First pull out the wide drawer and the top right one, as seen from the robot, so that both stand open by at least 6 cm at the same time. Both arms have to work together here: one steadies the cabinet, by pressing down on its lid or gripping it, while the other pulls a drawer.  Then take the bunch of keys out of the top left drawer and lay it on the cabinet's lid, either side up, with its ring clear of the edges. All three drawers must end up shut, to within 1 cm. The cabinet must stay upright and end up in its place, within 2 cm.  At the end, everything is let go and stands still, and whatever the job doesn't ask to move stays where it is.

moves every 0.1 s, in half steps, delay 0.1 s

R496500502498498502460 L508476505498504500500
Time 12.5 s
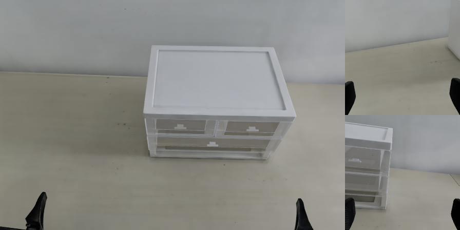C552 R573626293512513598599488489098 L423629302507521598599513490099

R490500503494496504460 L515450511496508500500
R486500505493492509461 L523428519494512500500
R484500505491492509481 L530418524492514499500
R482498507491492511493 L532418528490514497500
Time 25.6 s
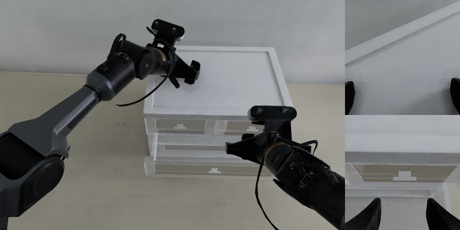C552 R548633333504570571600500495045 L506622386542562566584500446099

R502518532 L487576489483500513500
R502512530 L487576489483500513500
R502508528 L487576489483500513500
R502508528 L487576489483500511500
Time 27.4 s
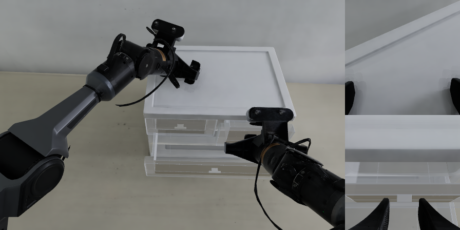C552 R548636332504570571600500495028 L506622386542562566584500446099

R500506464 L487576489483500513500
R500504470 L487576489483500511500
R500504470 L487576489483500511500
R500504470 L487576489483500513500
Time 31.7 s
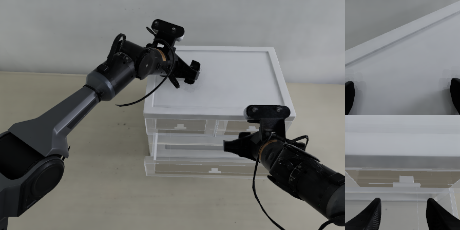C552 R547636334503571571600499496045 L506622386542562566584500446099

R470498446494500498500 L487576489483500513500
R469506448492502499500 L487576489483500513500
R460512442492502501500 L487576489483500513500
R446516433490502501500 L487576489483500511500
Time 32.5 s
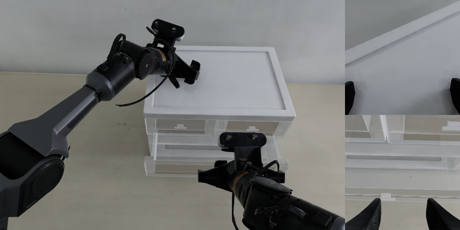C552 R532640317503576565600500496045 L506622386542562566584500446099

R470558494 L487576489483500511500
R476544524504498500500 L487576489483500513500
R477534554506498500500 L487576489483500513500
R481528553506496500500 L487576489483500513500
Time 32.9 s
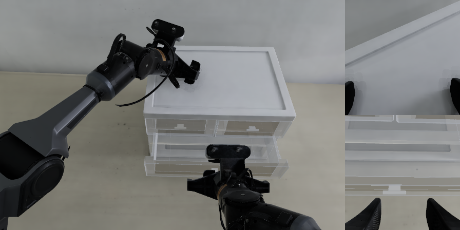C552 R528649318505576565600498495045 L506622386542562566584500446099

R486510567508498499500 L487576489483500513500
R493498579508498499500 L487576489483500513500
R495494576508498499500 L487576489483500511500
R495494573508496499500 L487576489483500511500
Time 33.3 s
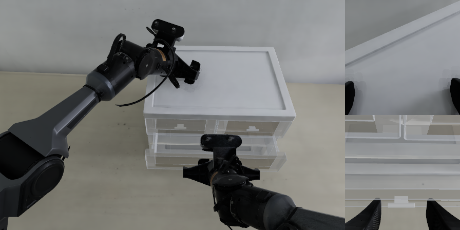C552 R527652328505574567600499495045 L506622386542562566584500446099

R494494567508496499500 L487576489483500513500
R494494563506496500500 L487576489483500513500
R496494556 L487576489483500513500
R494494536 L487576489483500513500
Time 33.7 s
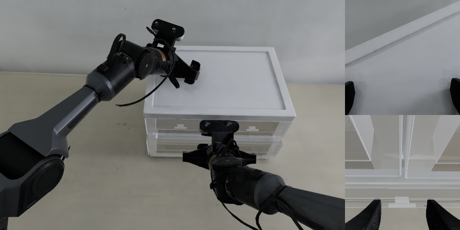C552 R527652338505572569600499495045 L506622386542562566584500446099

R495494520 L487576489483500513500
R487486489 L487576489483500511500
R482476467 L487576489483500513500
R455452457502498502500 L487576489483500513500
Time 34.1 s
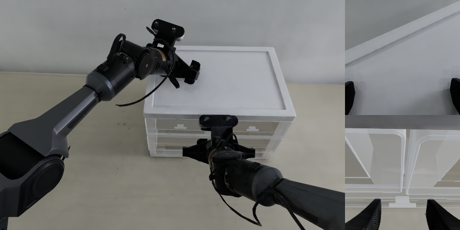C552 R526651340504572569600499496045 L506622386542562566584500446099

R435434454502498504500 L487576489483500513500
R418422467502500506500 L487576489483500513500
R408412480505502508500 L487576489483500513500
R419422487502502506500 L487576489483500511500
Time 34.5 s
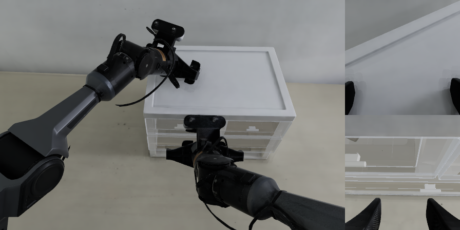C552 R515641334500571571600503497045 L506622386542562566584500446099

R433438488502500504500 L487576489483500513500
R463468492 L487576489483500513500
R484490495 L487576489483500513500
R496498496 L487576489483500513500
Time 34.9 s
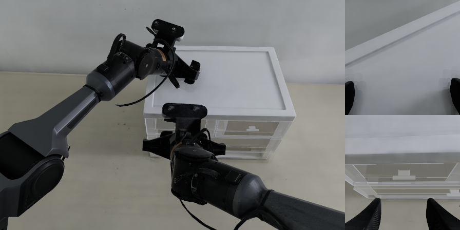C552 R505632333498570572600507496045 L506622386542562566584500446099

L487576489483500513500
L487576489483500511500
L487576489483500511500
L489576489483500513500
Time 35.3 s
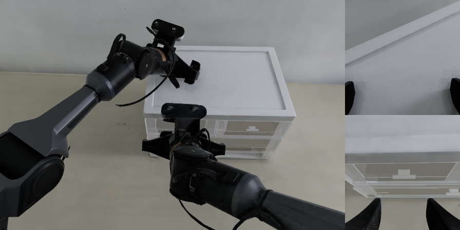C552 R505632333498570572600506496045 L506622386542562566584500446099

L487576489483500513500
L487576489483500513500
L487576489483500513500
L487576489483500513500
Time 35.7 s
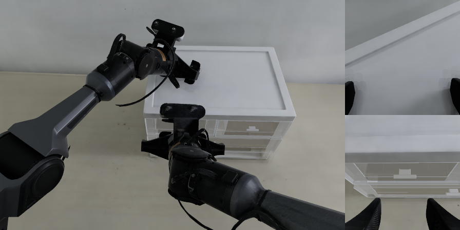C552 R505632333499570572600505496045 L506622386542562566584500446099

R501512514 L487576489483500513500
R500526528 L487576489483500513500
R498528534 L487576489483500511500
R499520538 L487576489483500513500
R497508538 L487576489483500513500
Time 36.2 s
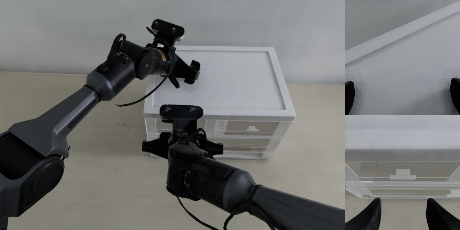C552 R505636335501571571600503496045 L506622386542562566584500446099

R496502536 L487576489483500513500
R498500534 L487576489483500513500
R498500534 L487576489483500513500
R500498524 L487576489483500513500
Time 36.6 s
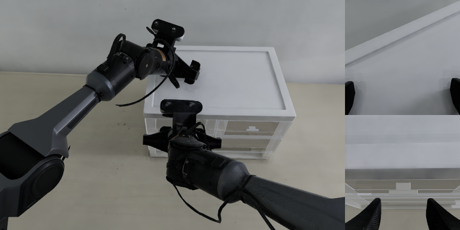C552 R505637340501571571600504495045 L506622386542562566584500446099

R499498516 L487576489483500511500
R499496508500498502468 L487576489483500511500
R497496508500498502468 L487576489483500513500
R496496506500500504481 L487576489483500513500
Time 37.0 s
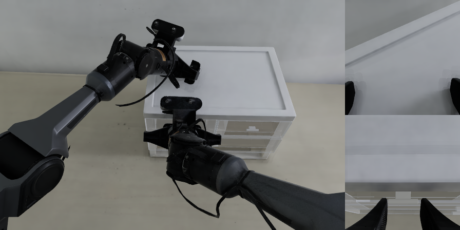C552 R505637342501571571600504496030 L506622386542562566584500446099

R498498506502500504486 L487576489483500513500
R498496506502500504486 L487576489483500513500
R498498506502500502486 L487576489483500513500
R499498484 L487576489483500513500
R497498460 L487576489483500513500
R498500432 L487576489483500513500
R498500412 L487576489483500513500
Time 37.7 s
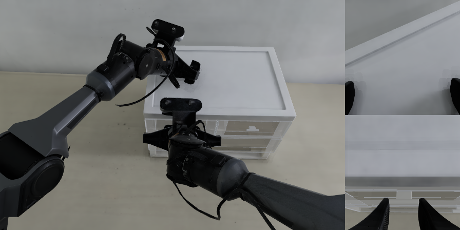C552 R505637338500570571600504496028 L506622386542562566584500446099

R499500420 L487576489483500513500
R499500420 L487576489483500513500
R498500414 L487576489483500511500
R499500422 L487576489483500511500
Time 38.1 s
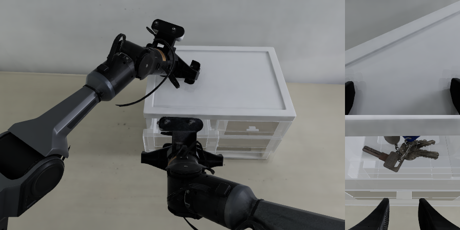C552 R504637328500570571600504496028 L506622386542562566584500446099

R499500418 L487576489483500513500
R498500414 L487576489483500513500
R499500422 L487576489483500513500
R497500426 L487576487483500513500
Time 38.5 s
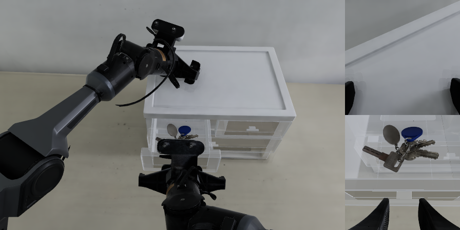C552 R504637314500570572600504496028 L506622386542562566584500446099

R497500428 L487576489483500513500
R498500446 L487576489483500513500
R498498468 L487576489483500513500
R499498482500500502518 L487576489483500513500
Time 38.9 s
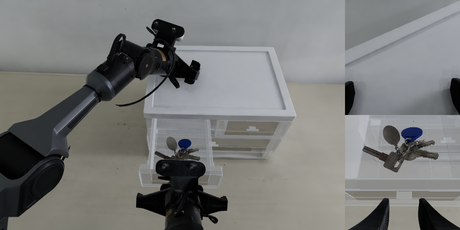C552 R504637307500570572600504496028 L506622386542562566584500446099

R499498484500498502518 L487576489483500513500
R498478476492498507513 L487576489483500513500
R502458472485500509500 L487576489483500513500
R502426472481492519488 L487576489483500513500
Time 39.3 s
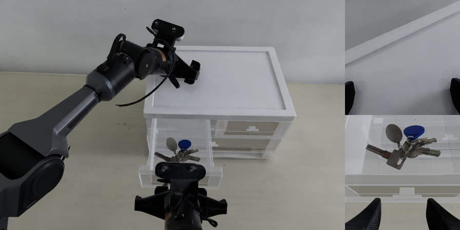C552 R502635304497572570600508497045 L506622386542562566584500446099

R505402478482486525488 L487576489483500513500
R513410511478486526494 L487576489483500513500
R511424539471488522500 L487576489483500513500
R508464558469496512500 L487576489483500513500
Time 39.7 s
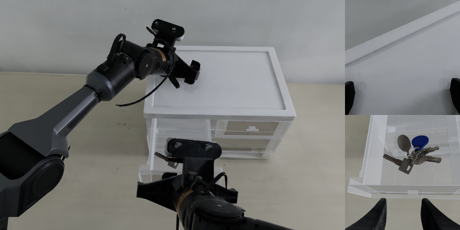C552 R503620306484578560598522499034 L506622386542562566584500446099

R504492556470498504500 L487576489483500513500
R501516548474500498500 L487576489483500511500
R506524536478502493500 L487576489483500511500
R508518524484502493500 L487576489483500513500
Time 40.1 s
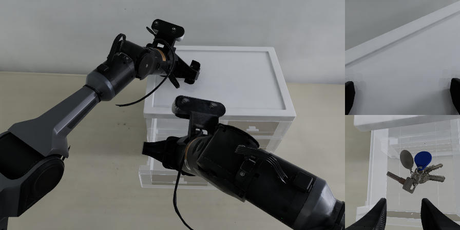C552 R503619316481585549597525494034 L506622386542562566584500446099

R507514516486502495500 L487576489483500513500
R507512514488502495500 L487576489483500513500
R505512512488502495500 L487576489483500513500
R505512508488500495500 L487576489483500513500
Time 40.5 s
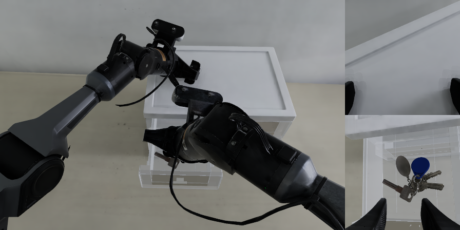C552 R504620321483588545597523491034 L506622386542562566584500446099

R507510508490500497500 L487576489483500513500
R506510506490500497500 L487576489483500511500
R504510506490500497500 L487576489483500513500
R504508500492500497500 L487576489483500513500
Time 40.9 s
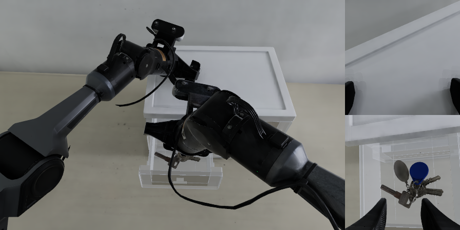C552 R504620323484589542597522490034 L506622386542562566584500446099

R504508496494500496500 L487576489483500513500
R503506492494500496500 L487576489483500513500
R503506490 L487576489483500513500
R503506490 L487576489483500513500
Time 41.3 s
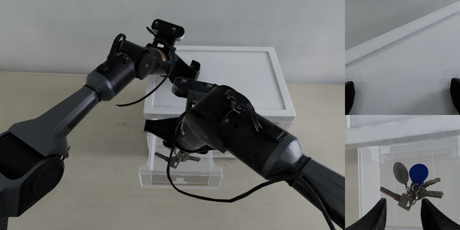C552 R504621324485590541597521489034 L506622386542562566584500446099

R503506490 L487576489483500511500
R503504492 L487576489483500513500
R502504494 L487576489483500513500
L487576489483500513500
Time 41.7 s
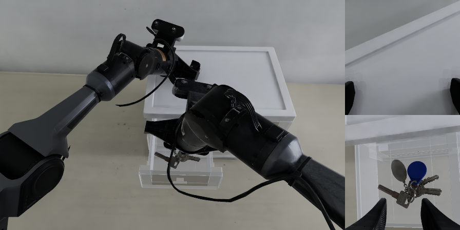C552 R505621323486591539597520489034 L506622386542562566584500446099

L487576487483500513500
L487576489483500513500
R500526502496498494500 L487576489483500513500
R500550504489496489500 L487576489483500513500
R500564504487496487500 L487576489483500513500
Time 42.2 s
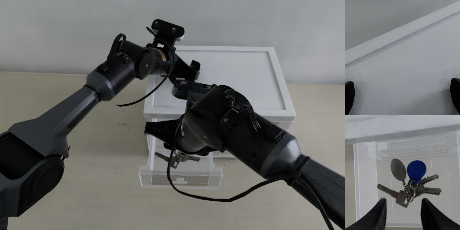C552 R504624323487592537598518489034 L506622386542562566584500446099

R502566504487496489500 L487576489483500513500
R504554502491498493500 L487576489483500511500
R502544504 L487576489483500511500
R498538506 L487576489483500513500
